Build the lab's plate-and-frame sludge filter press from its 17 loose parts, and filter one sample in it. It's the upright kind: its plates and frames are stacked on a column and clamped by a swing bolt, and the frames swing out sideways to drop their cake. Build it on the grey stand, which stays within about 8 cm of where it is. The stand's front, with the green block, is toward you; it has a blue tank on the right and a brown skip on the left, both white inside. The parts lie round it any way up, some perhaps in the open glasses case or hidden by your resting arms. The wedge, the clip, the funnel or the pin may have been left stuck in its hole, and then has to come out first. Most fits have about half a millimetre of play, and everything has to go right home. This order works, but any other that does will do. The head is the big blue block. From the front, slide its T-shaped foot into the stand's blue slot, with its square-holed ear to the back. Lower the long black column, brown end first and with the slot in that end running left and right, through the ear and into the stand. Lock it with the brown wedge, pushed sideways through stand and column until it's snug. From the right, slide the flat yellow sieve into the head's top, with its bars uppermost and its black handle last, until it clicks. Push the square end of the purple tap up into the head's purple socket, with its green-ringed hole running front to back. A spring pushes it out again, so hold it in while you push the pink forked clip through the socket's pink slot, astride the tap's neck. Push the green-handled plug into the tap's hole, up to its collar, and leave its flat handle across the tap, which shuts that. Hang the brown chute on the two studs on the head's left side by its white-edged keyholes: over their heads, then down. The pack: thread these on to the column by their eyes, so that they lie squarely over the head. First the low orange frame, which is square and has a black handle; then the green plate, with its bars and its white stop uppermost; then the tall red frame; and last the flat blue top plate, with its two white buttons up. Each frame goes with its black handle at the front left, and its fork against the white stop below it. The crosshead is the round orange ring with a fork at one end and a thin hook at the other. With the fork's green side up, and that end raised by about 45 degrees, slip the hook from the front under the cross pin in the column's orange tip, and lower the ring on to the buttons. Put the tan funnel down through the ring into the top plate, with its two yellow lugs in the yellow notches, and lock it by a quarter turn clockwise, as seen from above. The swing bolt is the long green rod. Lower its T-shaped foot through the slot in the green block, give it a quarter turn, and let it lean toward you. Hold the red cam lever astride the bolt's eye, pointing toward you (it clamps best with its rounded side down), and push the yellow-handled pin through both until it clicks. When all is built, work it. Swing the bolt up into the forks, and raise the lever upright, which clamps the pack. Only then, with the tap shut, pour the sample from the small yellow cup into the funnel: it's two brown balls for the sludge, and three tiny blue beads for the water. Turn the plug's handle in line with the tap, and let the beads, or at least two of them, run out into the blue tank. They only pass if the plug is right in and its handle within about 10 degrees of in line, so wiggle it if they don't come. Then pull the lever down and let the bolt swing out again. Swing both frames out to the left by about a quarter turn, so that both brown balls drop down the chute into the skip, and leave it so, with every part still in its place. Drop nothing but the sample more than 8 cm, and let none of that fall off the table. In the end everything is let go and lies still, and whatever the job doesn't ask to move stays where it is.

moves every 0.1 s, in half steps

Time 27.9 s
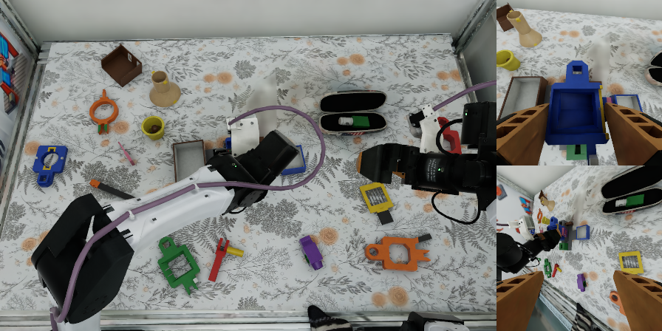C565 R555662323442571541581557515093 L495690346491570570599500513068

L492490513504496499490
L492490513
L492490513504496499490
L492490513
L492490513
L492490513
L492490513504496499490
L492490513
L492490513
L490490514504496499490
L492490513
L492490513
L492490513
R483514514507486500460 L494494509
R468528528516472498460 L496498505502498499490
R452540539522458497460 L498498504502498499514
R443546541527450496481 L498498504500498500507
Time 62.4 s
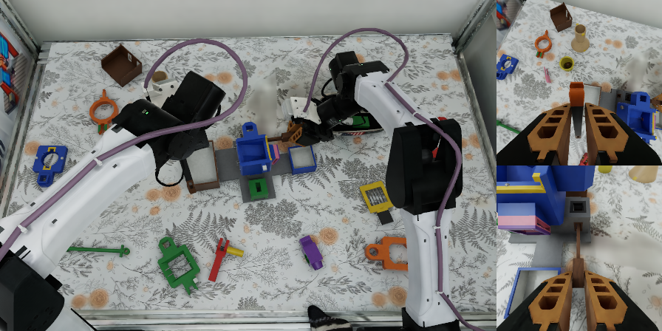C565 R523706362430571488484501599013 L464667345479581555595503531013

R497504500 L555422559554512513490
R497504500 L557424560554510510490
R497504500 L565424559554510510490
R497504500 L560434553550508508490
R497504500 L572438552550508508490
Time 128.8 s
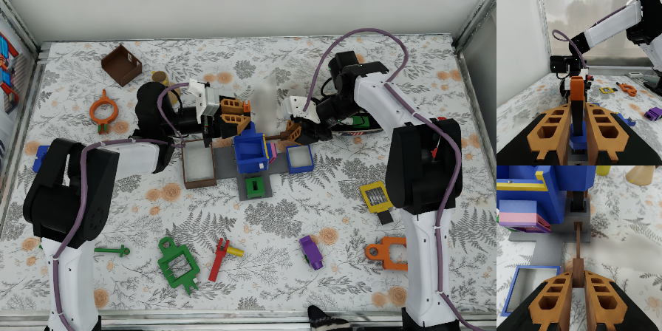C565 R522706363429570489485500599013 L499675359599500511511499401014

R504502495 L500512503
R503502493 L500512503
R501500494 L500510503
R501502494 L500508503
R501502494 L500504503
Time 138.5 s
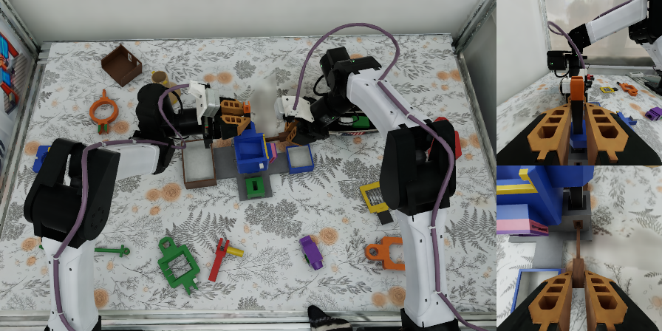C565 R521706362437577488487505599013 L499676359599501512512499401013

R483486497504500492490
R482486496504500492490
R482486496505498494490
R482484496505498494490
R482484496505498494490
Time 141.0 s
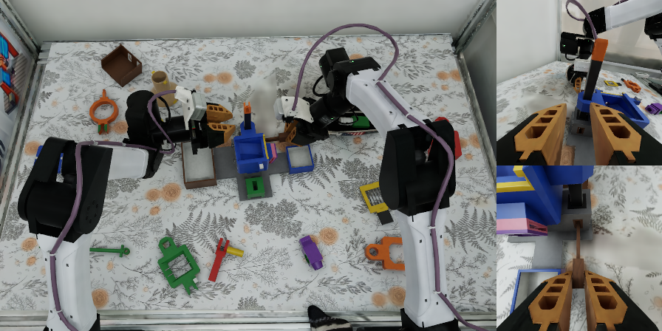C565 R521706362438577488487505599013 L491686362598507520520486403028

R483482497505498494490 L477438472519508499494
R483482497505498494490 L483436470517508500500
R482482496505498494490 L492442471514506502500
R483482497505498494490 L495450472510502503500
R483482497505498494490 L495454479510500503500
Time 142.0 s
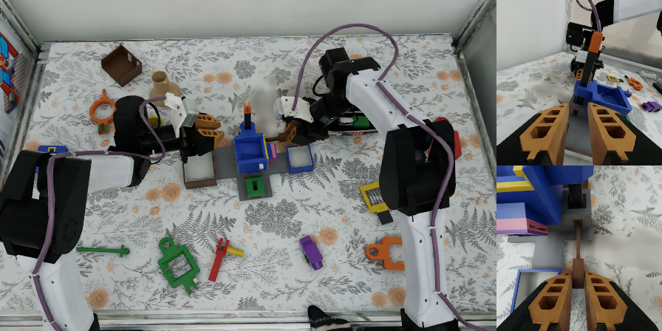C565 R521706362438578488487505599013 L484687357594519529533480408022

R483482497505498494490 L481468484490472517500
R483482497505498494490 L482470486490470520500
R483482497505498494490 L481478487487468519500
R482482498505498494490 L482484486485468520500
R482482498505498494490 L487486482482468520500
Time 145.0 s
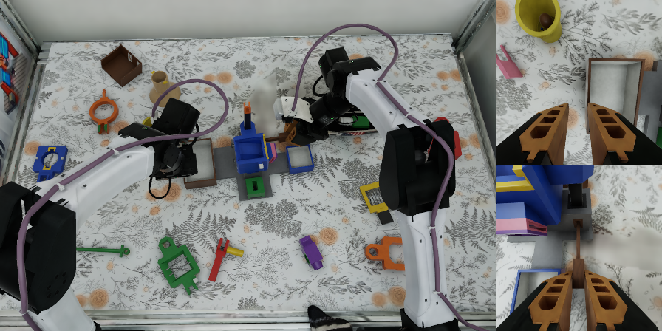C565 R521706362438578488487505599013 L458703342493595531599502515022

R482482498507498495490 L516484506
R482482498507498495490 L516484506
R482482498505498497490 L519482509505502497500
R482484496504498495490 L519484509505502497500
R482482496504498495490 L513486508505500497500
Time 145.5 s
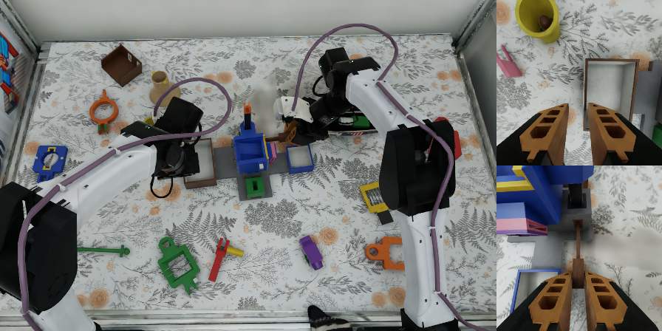C565 R521706362438578488487505599013 L459702342493595531599502515022

R483482497505498497490 L506492505
R482482498505498497490 L502496503
R482482498505498497490 L502496503
R482482498505498497490 L501496502
R483482497505498497490 L501496502
R482482498505498497490
R482482498505498497490
R483482497505498497490 L503510505500502497500
R483482497505498497490 L504518509
R483482497505498497490 L504522509500504497500
R483482497505498497490 L507528513
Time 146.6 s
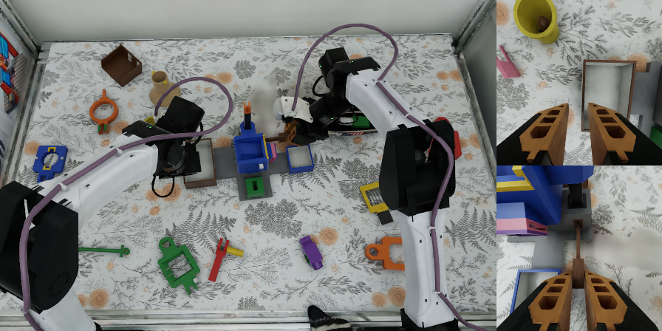C565 R521706362438578488487505599013 L459702343493595531599502516022

R483482497505498497490 L508530514
R482482496504498495490 L508532514500506497500
R482482496504498495490 L507528513500506497500
R483482497505498497490 L504526512502506496500
R482482498505498497490 L504526512502504496500
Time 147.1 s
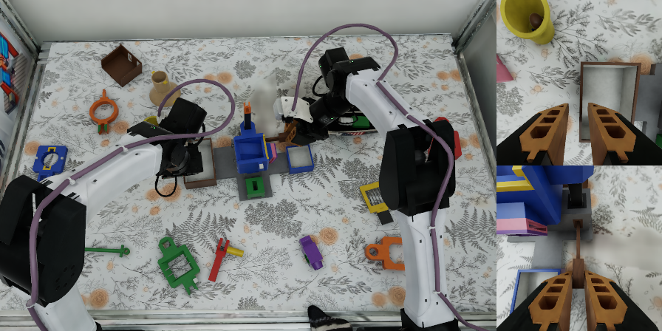C565 R521706362438578488487505599013 L460705345493595532599502515022

R482482498505500497490 L503528510
R482482498505498497490 L502530506
R483482497505498497490 L501526502
R482482496504498495490 L502522499
R483482497504498495490 L502520499
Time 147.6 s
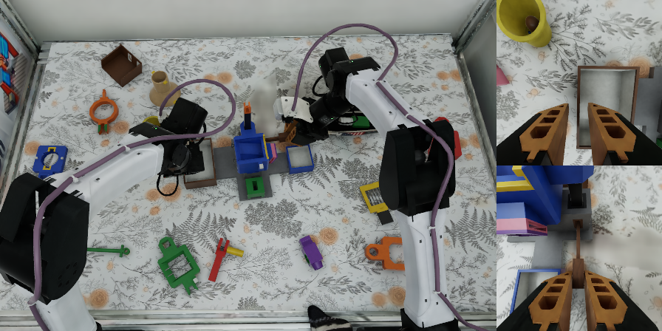C565 R521706362438578488487505599013 L461706346494594533599501515022

R483482497505500497490 L500522500
R482482498505498497490 L499522498
R482482498505498497490 L502520496
R482482496504498495490 L499514496
R483482497505498497490 L500506500
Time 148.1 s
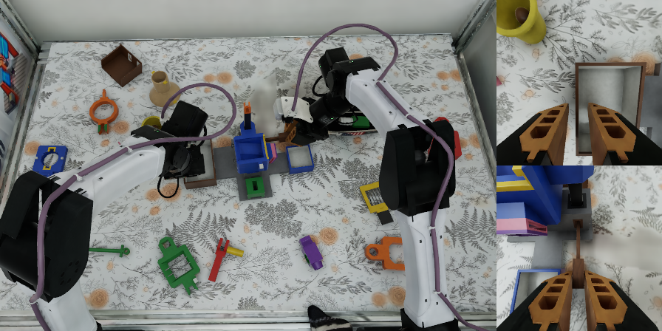C565 R521706362438578488487505599013 L461708345495594532599501513022

R482482498505500497490
R482482498505500497490
R483482497505498497490
R482482496
R482482496
R482482496 L499500498500500500478
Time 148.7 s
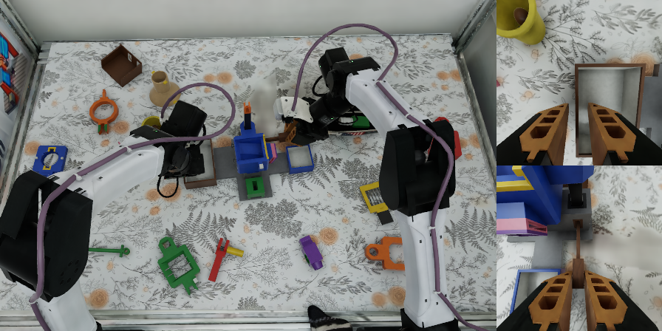C565 R521706362439578488487505599013 L461708346496594532599500513014

R482482496 L499500498500500500478
R482484496 L499500498500500500493
R483482497
R483482497
R482482496
R482482496
R482482496
R482482496
R482482496
R482482496
R482482496
R482482496
R482482496
R482482496
R482482496
R483482497
R482482496
R482482496
R482482496502500496490
R482482496 L498500497498500501497
R480482497
R480482497501500494490
R479484498501500494490
R479482498500500493490
R479482498500500493490
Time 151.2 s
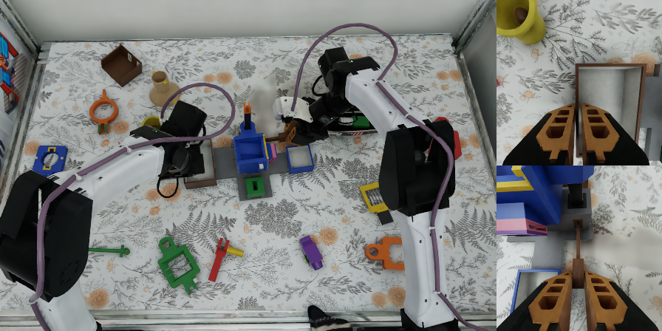C565 R521706362439579488487505599013 L461708346496595532599500513003

R479484498
R480484500
R482486498
R482486498
R482488498
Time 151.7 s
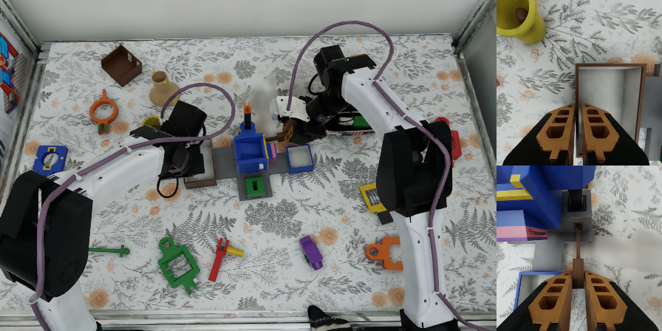C565 R520706362442581488487505599013 L461708346496595532599500513003

R487490499
R491492501
R491492501
R491492501
R491492501
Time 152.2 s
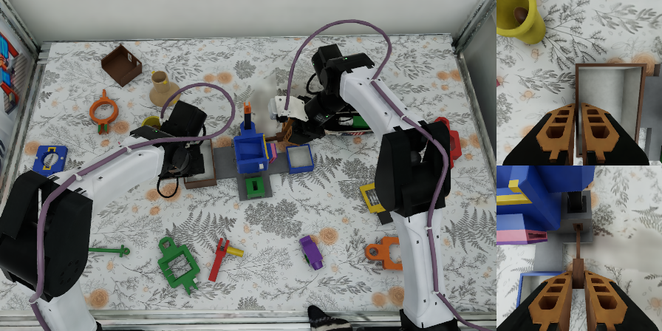C565 R520705362443582488488506599013 L461708346496595532599500513003

R491492501
R491492501
R491492501
R492494503
R494494502
R493494500
R493494500
R494494499
R494494499
R494494499
R494494499
R494494499
R494494499
R494494499
R494494499
R494494499
R497494500502500506490
R498492501503498510490
R500492500502498513490
R501490502503498515490
R500490500503498515490
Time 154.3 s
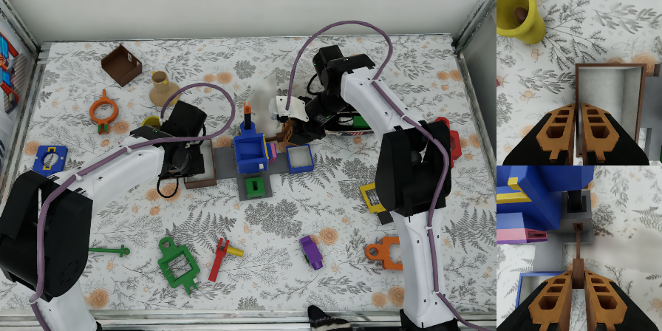C565 R520706362442580488488507599013 L461708346496595532599500513003

R500488500503498515490
R497488500504498512490
R492486499503498510490
R489486498504498509490
R486484498504498509490
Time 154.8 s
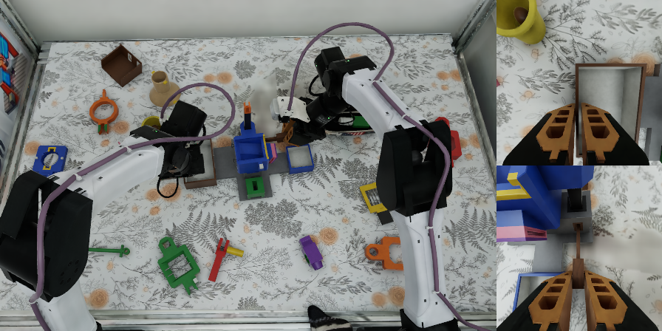C565 R520706362440579487488507599013 L461708346496595532599500513003

R480484497503498510490
R478484496504498509490
R478484496504498509490
R478484496504498509490
R479484495504498509490
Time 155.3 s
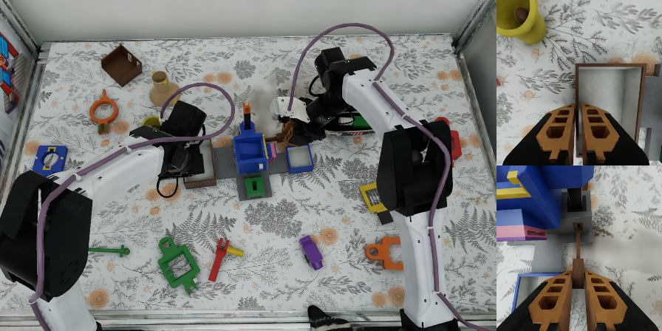C565 R520706362439579488488506599013 L461708346496595532599500513003

R480484497504498509490
R480484497504498509490
R479484495501498509490
R479484495501498509490
R480484497503498510490
R480484497504498509490
R479484495503498508490
R480484497501498509490
R480484497501498509490
R479484495501498509490
R488484497501498509490
R494486499503498508490
R497486500503498508490
R503486500503498508490
R508486501503498508490
R511486502503498508490
R511486502503498508490
R511486502501498509490
R508488501501498509490
R508486501501498509490
R508486501501498509490
R506486501501498509490
R506486501501498509490
R503488500501498509490
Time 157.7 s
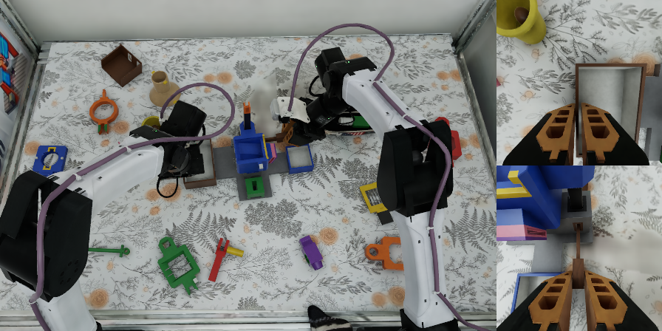C565 R520706362439578488488506599013 L461708346496595532599500513003

R503488500501500509490
R503488500501500509490
R503488500501500509490
R503488500501500509490
R503488500502500506490
R503488500
R506490501
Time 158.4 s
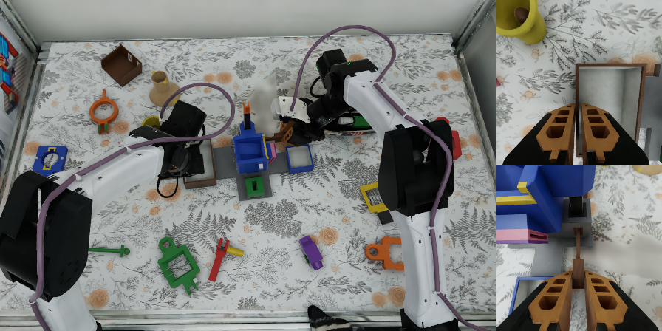C565 R518706362435575488487505599013 L461708346496595532599500513003

R511490502
R514492502503500493490
R514492502503500493490
R514492502503500493490
R512492503503500493490
R511494502501500494490
R511494502
R508492501
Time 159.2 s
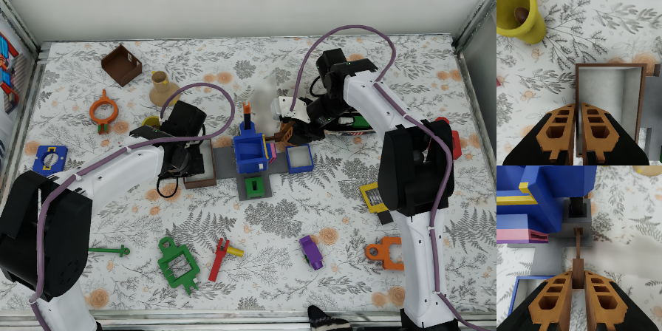C565 R519706362435575488486504599013 L461708346496595532599500513003

R506494498
R503496498
R500496497
hold
hold
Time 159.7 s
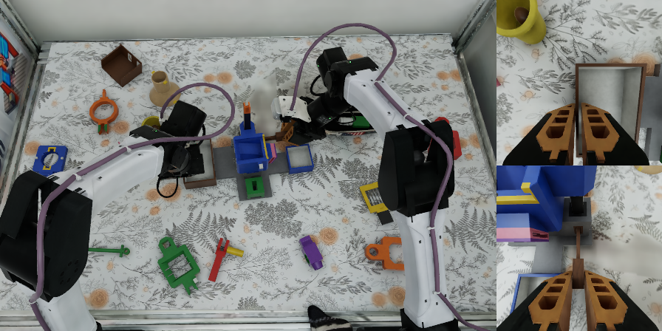C565 R519705362437576488486504599013 L461708346496595532599500513003

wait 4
R493498497
R490498497
R485498496500502503490
R484500499
R479500498501502504490
R472500495502502506490
R467502494501502509490
R460502496503500510490
R455504495504498512490
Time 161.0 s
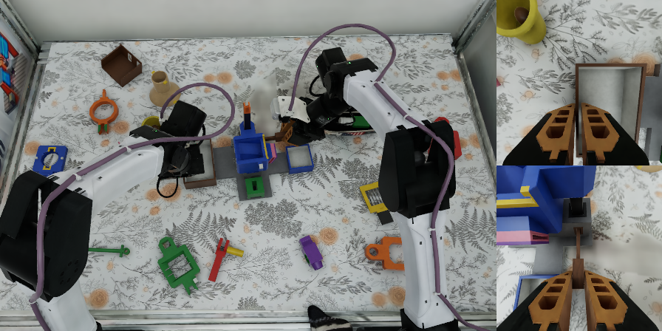C565 R518705362437577489488504599013 L461708346496595532599500513003

R450504496504498512490
R449504494505498514490
R452504495505498514490
R459504495505498514490
R461500494503498515490
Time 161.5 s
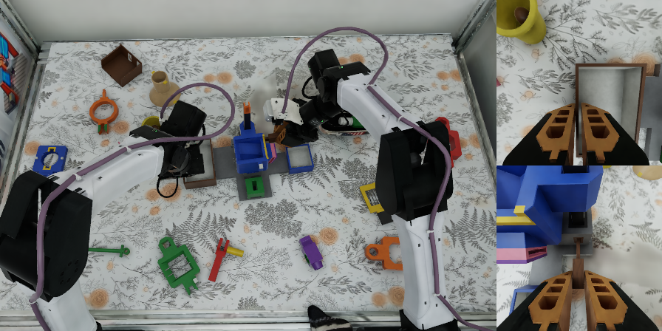C565 R515706361436576490487502599013 L461708346496595532599500513003

R460498492502498516490
R459496490502496516490
R456494490500494517490
R459494490500496517490
R459494490500496517490
R460494489500496517490
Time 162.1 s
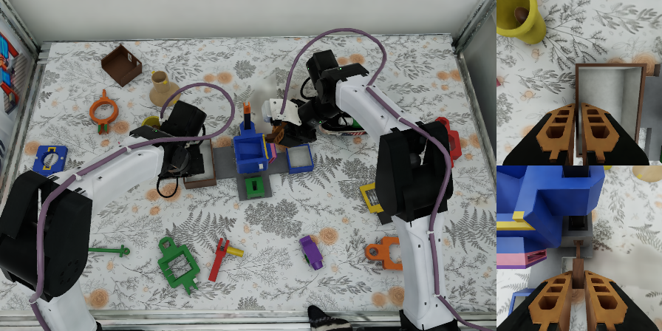C565 R514706361436576491487501599013 L461708346496595532599500513003

R460494489500496517490
R461494491500496517490
R464494491499496516490
R467494492500496514490
R474492491499496513490
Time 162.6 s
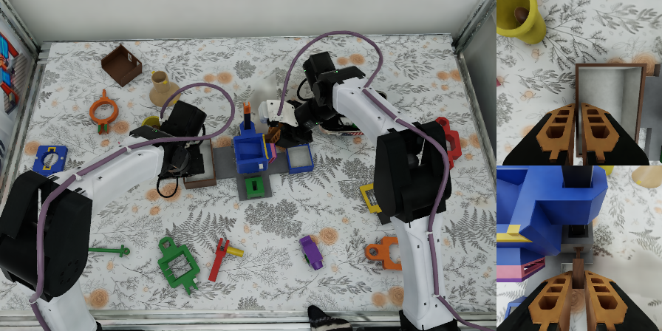C565 R511706361434574491487500599013 L461708346496595532599500513003

R481492494500496510490
R488492494499496506490
R488492494499496506490
R489492495499498506490
R489492495499498506490
R489492495499498506490
R491492494
R491492494
R491492494
R492492496
R492492496
R492492496
R492494496
R492492496
R492492496
R492492496
R487492492499496506490
R481490491499496506490
R480490490497496507490
R475488489499496508490
R470486485499494508490
R468486486499494508490
R470486485499494508490
R470486485499494508490
R470486485499494508490
R471486487499494508490
R471486487499494508490
R471486487499494508490
R471486487499494508490
R471486487499494508490
R471486487499494508490
R471486487499494508490
R471486487499494508490
R471486487499494508490
R471486487499494508490
R471486487499494508490
R471486487499494508490
R475488489499494508490
R481490491499496506490
R485494493
R489496495500498503490
R491496494500498503514
R492498496500498503507
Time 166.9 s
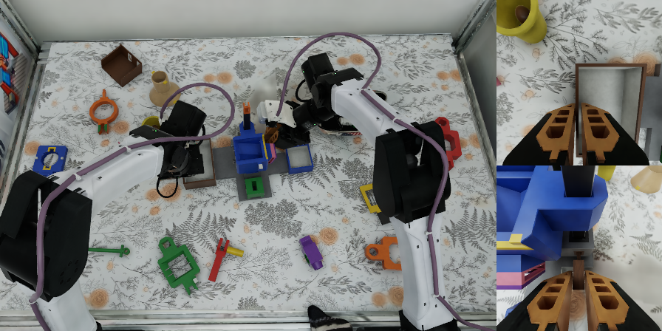C565 R509705360430571490486500599018 L461708345495595532599500513003

R492498496500498500505
R503510500498502494500
R505508504500502493500
R507508503500502493500
R512500503500502493500
R520494503500502493500
R529484506500502493500
R539474506500502493500
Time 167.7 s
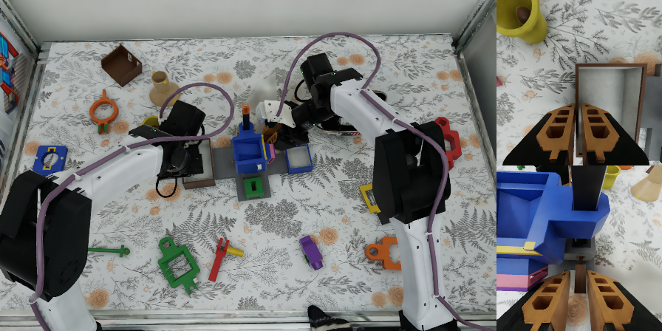C565 R508704360429570489484499599020 L460708345495595532599501513003

R551468506497506490528
R562464505493512487528
R573470499489520481516
R578484496486526473500
R588500489480534468500
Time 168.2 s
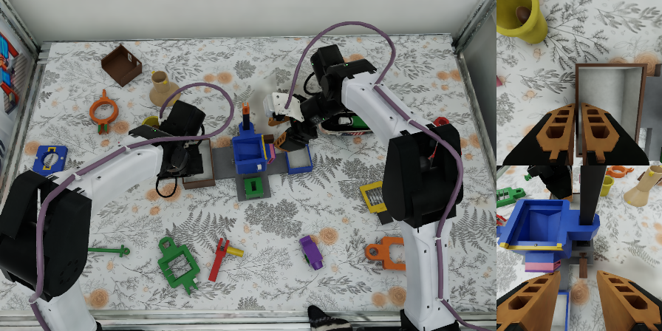C565 R512696358429570490487501599047 L460708345495595532599501513003

R599516483475542461500
R609526481473546455500
R623540486474550450500
R633554491474552443500
R643562491476554439500
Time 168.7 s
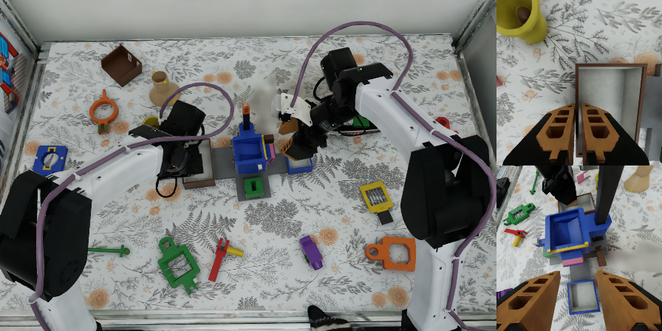C565 R517690349432573491504516599048 L460708345495595532599501513003

R632564506482544444500
R637560503484546443500
R643558496483550441500
R632558499485542444500
R639554499485546442500
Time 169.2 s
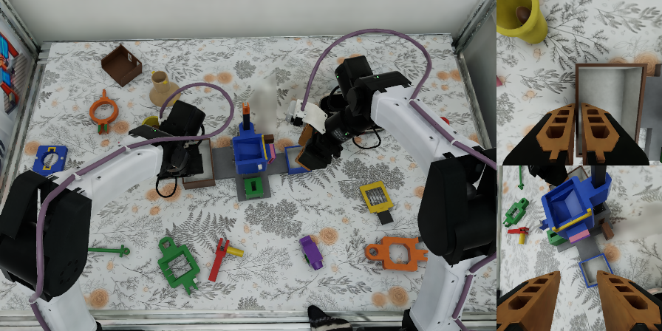C565 R525691344440580493522525594048 L460708345495595532599501513003

R645554493486550439500
R636558491486544443500
R642552489488546442500
R646550487487550440500
R636552491489544444500
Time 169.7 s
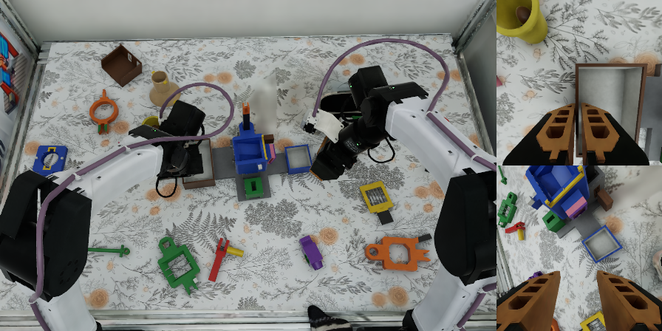C565 R535691337450586496544529585048 L460708345495595532599501513003

R639550489490548441500
R646550481489552439500
R636550487489544444500
R642546485491546443500
R645546480490550438500
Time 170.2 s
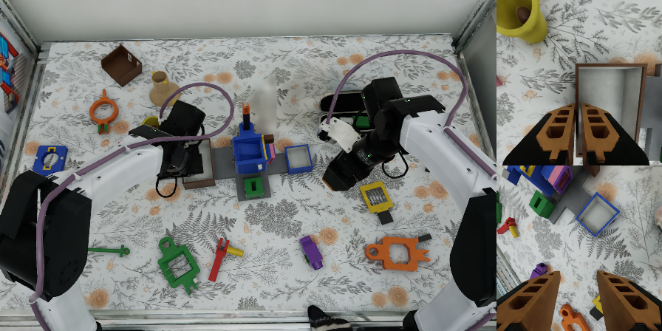C565 R544692330459591498562529573048 L460708345495595532599501513003

R635548479491544443500
R640544479491548440500
R646544470490552438500
R651546461489556437500
R648540463492554437500
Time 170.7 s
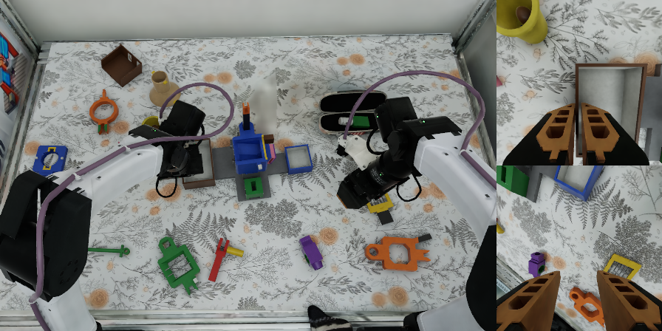C565 R553694321471596499579525556048 L460708345495595532599501513003

R638536473494548440500
R624534488496536446500
R619534491496532446500
R615534492496530449500
R612532489496530449500
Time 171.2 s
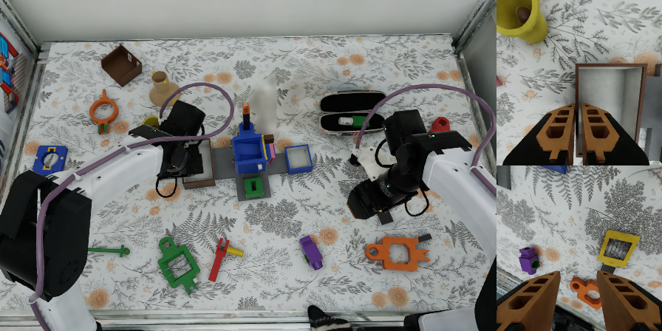C565 R559696315479598499588519543048 L460708345495595532599501513003

R612528491497528451500
R610528495498526452500
R609528494498526452500
R607528495498524452500
R607526495498524452500
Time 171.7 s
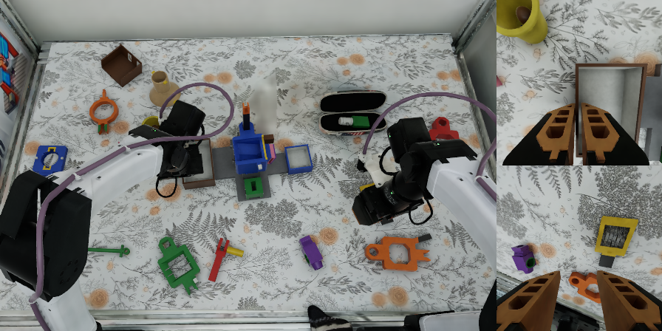C565 R562697312483599499592516536048 L460708345495595532599501513003

R603524500498522452500
R598524503499518454500
R595524506499516457500
R593522507499514457500
R592522508499514457500
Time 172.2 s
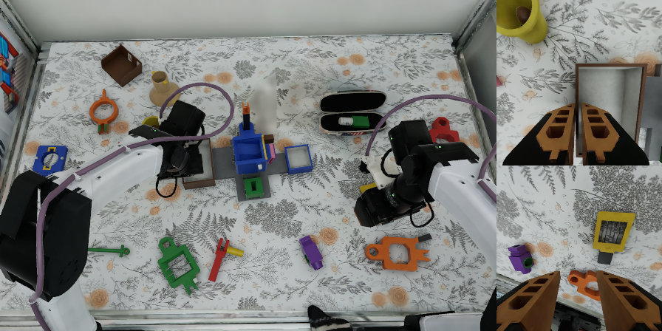C565 R563697311485599499593515533048 L460708345495595532599501513003

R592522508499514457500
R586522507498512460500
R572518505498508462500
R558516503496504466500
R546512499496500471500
